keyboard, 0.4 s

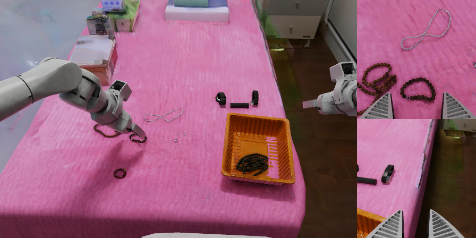R 416 652 749, -9 71 70, 99 -1 13, 35. L -166 743 725, 22 88 42, 89 0 -46, 72. Camera 805, -1 69 73, 100 2 0

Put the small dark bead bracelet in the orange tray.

R> z2 L> d4 f21 w9 x1
